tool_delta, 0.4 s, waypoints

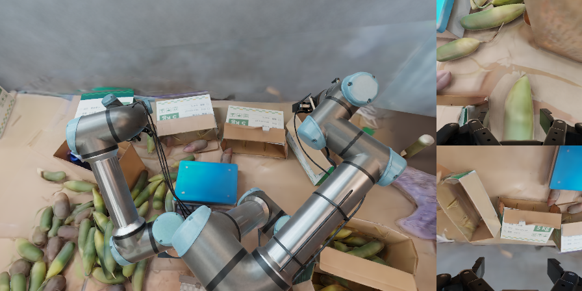R 320 643 525, 1 86 50, -100 0 2, 88. L -444 1164 751, 38 91 -15, -92 36 -14, 74. Camera 1272, -1 86 51, 100 1 0

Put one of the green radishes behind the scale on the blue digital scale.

L507518524501509506499
